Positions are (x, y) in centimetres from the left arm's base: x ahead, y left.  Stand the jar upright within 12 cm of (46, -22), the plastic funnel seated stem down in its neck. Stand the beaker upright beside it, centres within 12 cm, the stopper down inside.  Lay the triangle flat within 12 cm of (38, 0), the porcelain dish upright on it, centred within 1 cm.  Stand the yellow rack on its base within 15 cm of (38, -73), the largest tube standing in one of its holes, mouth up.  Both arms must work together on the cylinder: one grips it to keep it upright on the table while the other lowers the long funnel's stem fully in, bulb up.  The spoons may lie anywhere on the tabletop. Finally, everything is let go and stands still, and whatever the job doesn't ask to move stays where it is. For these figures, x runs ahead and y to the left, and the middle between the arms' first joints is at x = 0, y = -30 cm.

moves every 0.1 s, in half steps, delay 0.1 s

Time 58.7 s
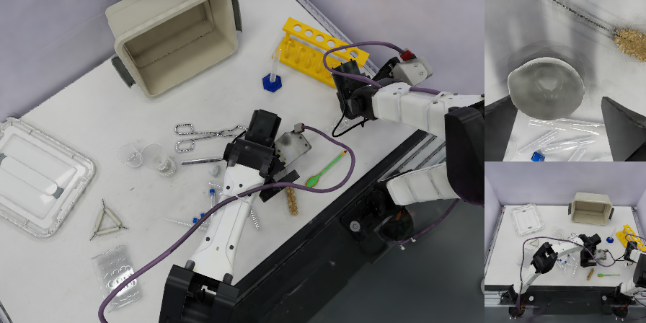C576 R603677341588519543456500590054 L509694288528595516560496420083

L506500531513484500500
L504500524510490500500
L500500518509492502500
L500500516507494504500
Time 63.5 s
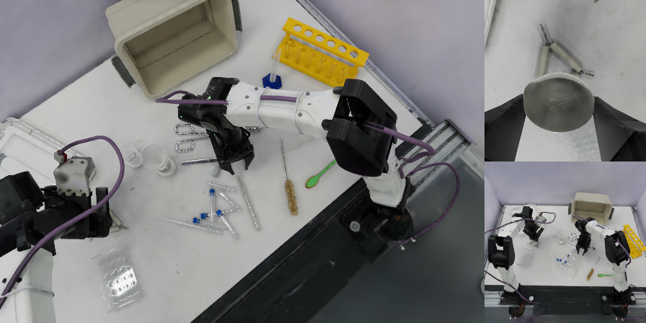C576 R497690291506599485406501466030 L416677259500593536600500499064

R495498488 L492504494
R498500493 L492504494
L494504495
L497504497
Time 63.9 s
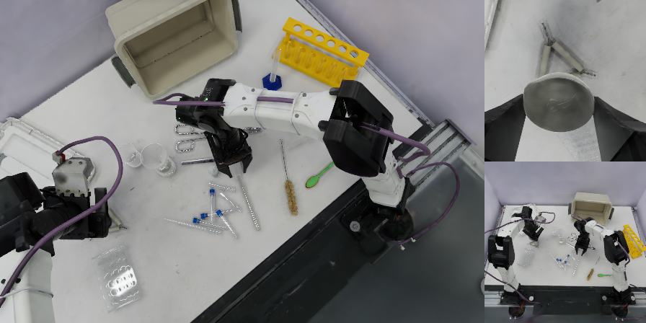C576 R497690289506598482406500465030 L416677258500593536600500500064

hold
hold
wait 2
L495518503502500501490
L491538508
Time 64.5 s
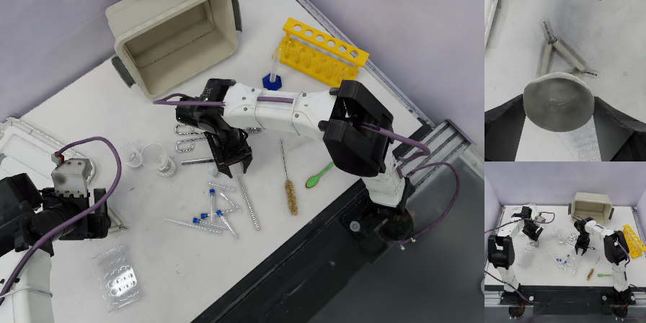C576 R497689289506598482406500465030 L415677258500594535600500501064

L490560510
L490570510
L493558505
L496542502
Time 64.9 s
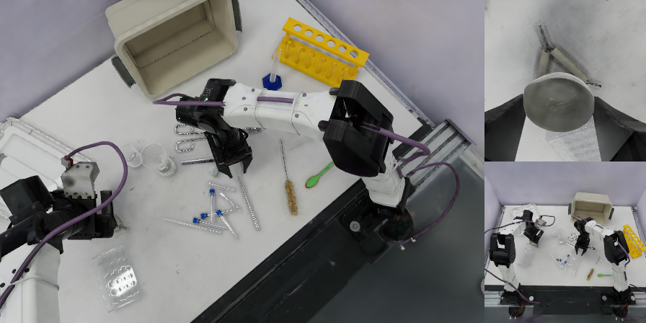C576 R497689289506598482406500465030 L415687258501594533600499501064

L493518505505500504490
L492504509505500504490
L491494511505500504490
L494494508
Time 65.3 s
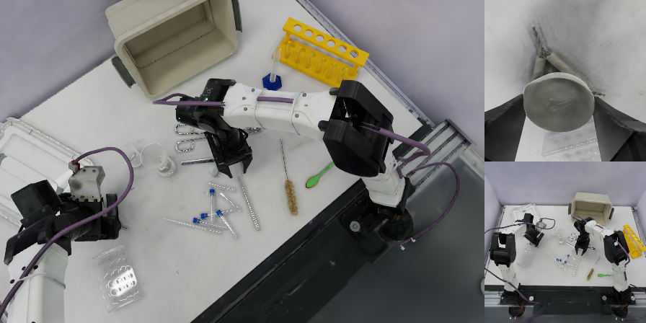C576 R497689289506598482406500465030 L416691257500594534600499501064

L495494506
L495494503
R495522496 L496494502
R491544492503500503500 L497494503
R499560489 L497496503
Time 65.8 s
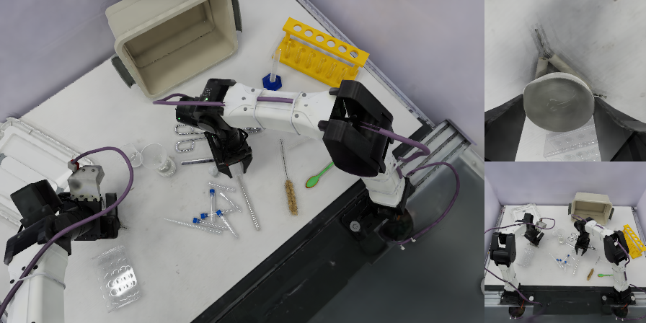C576 R496690289506598482406499465030 L415691258500594534600500501064

R511570486501500498500 L497496503
R513552490 L496498505
R505534497 L496500505
R501518498 L497502503
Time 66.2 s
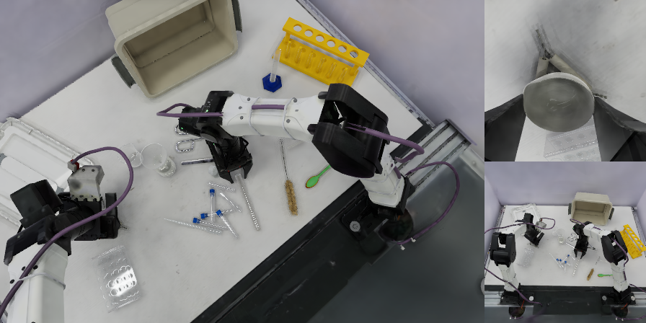C576 R497697287507598482407500463030 L415691258500594535600500501064

R506512499 L499506502
R510512498 L499506502
R511512496 L500506500
R510508498 L501506498
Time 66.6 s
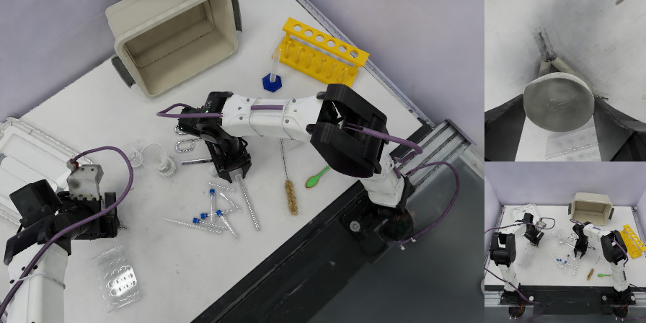C576 R497699287506598482407499464030 L415691259499593536600501501064

R504504498 L503506497
L503506497
L503506497
R500498500500500500476 L503506497498500499522
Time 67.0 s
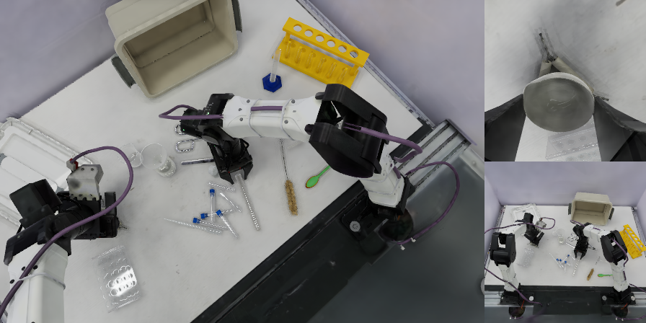C576 R497700287507598482406500465030 L415691259499593536600501501064

R500498500500500500476 L503506497498500499522
R500498500500500500485 L503504497500500500519
R500498500500500500491 L503504497
R500498500500500500491 L503504497
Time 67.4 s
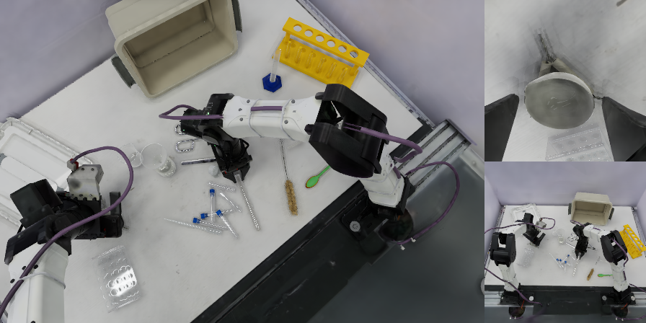C576 R497700287507598482406500465016 L415692258499593536600501501085

R500498500500500500491
hold
R500480503 L501476498
R499460507500500503490 L504454495
R501438514 L509426495500500497500
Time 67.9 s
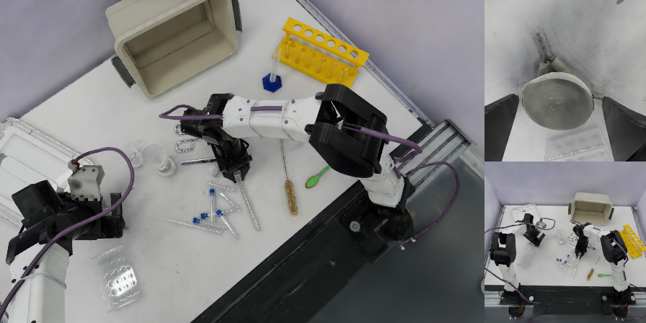C576 R498699287507598482406501465016 L415692258500594535600500501085

R499416520 L513400497
R493406530504498508490 L519386508503498497500
R495406537507496511490 L532390511502498494500
R497408557511494522490 L562412510499496486500
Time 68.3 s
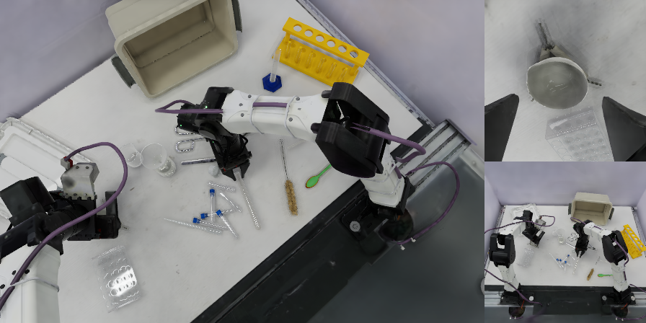C576 R497693288507598482406501465016 L415683258500594534600499502085

R497412570514494530490 L587432507492494478500
R499402592520494542490 L629440511489494473492
R497392607524492549490 L651436518489494470492
R496380627533492561490 L670436527491496470482
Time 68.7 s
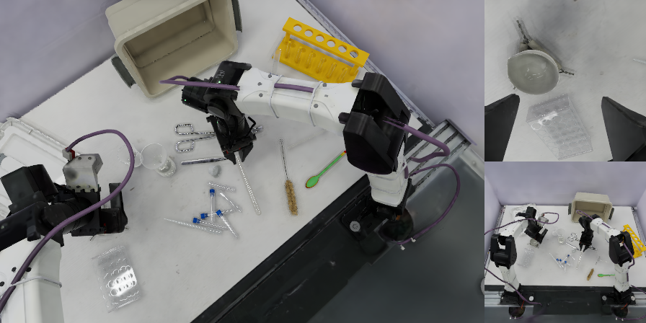C576 R497680300492599489407489465016 L428676260507596529599491505078

R499376639538492567490 L680438530492500472487
R500372651547492572490 L680444540496504476478
R494364658553492577490 L677450550500508482486
R488356659561490579490 L669466562506518484479
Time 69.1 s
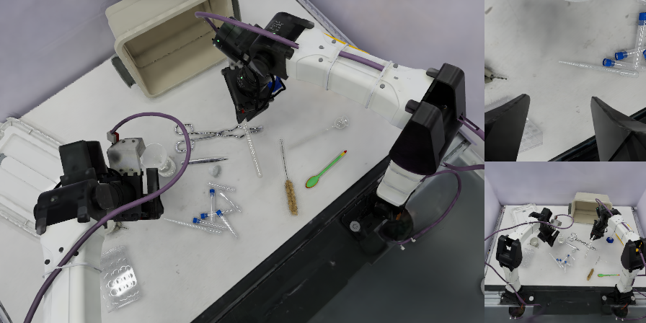C576 R499666319468595505411472464016 L450671266515596525599484502058

R485350659569490580490 L663482573507526485487
R486348658576488578490 L633506574507528482488
R486344658581488575490 L605516577508528481500
R490352650584486567490 L568526575509526476500
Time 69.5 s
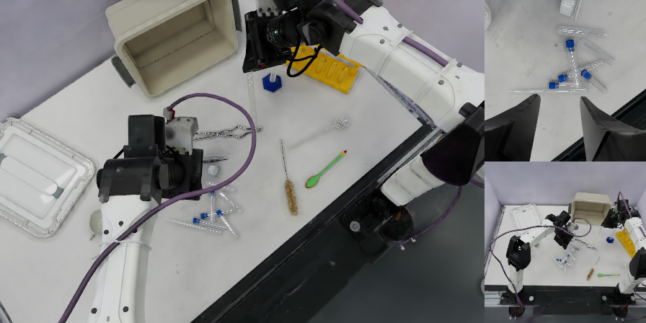C576 R502648345438572532423454455016 L475671278525594525597478486038

R494360643585486560490 L544528575512526473500
R506370624583482550490 L531528570513524472500
R516372609582482545490 L523526560513522475500
R531382591580478535490 L514522543509516479500
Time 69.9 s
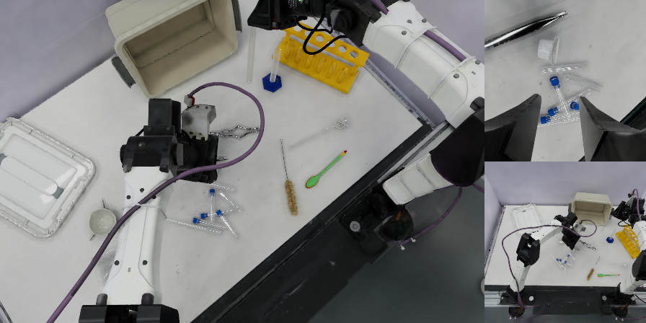C576 R504638363426549547433454443016 L478678287535591523593470479038

R540396574576474527490 L511518527507512485500
R557418557570470516490 L514504517506508489500
R565436546567468506490 L514492514506508492500
R577464538562468497490 L514486511506506492500
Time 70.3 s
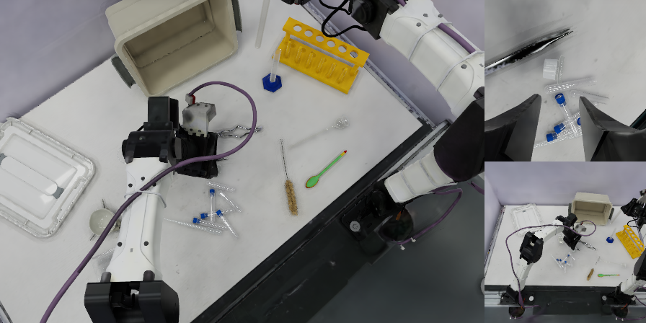C576 R514630376419526552442465427015 L478683290539589523591466476038

R583484532560470490490 L512486510506506492500
R575498528556472486490 L514486509505506494500
R566508526552476484490 L514486509505506494500
R548510524544480485490 L511488509505506494500
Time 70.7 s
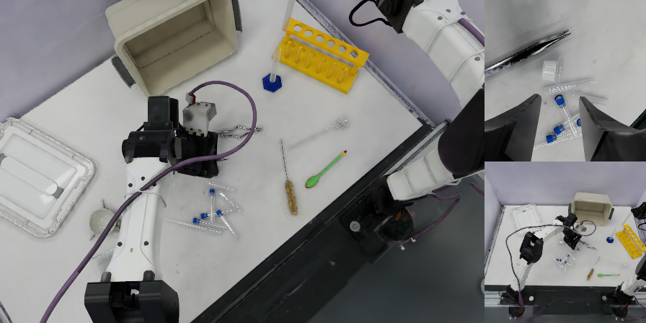C576 R528631382416522550446483417015 L479683290541588524590465475038

R535516521536484488490 L509492505502504494500
R520514517528488492490 L506498499
R508510512521490497490 L503502497
R502500510517490498490 L501502496
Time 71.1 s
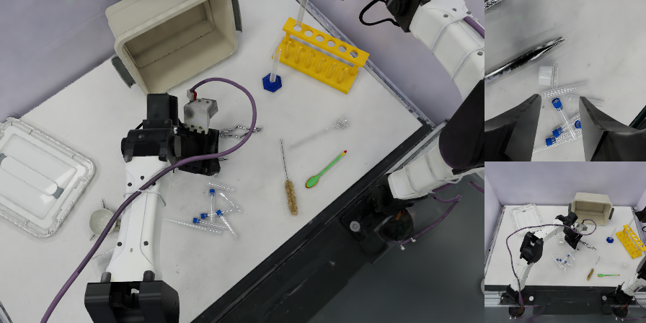C576 R532634383416522549448492415015 L480682292543587525589463473038

R501492508516492500490 L498500496
R501490508516492500490 L498500496
R502488510514494501490
R502488510514494501490
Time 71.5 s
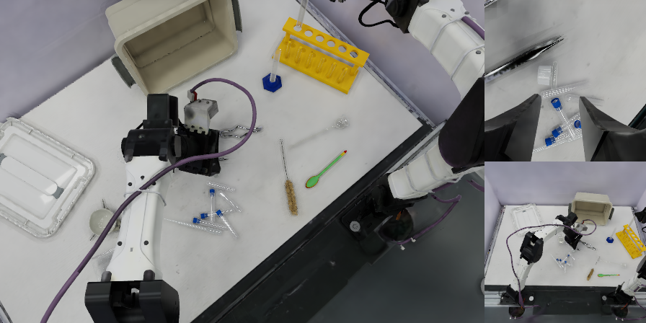C576 R532635383415522548449494414015 L480682291543587524589463473038

R502488510514494501490
R501488508512496502490
R501492506509496502490
R500494503506498499490
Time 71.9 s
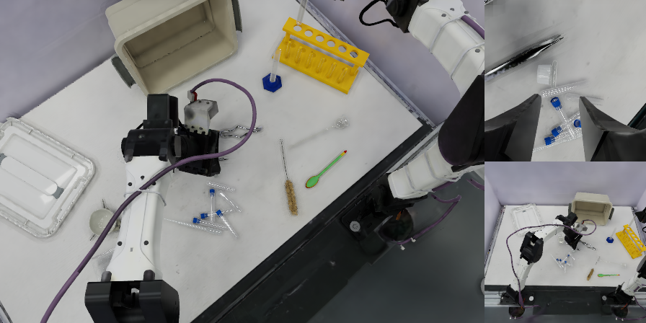C576 R532634384414520548451497413016 L480682291543587524589463473038

hold
hold
hold
hold
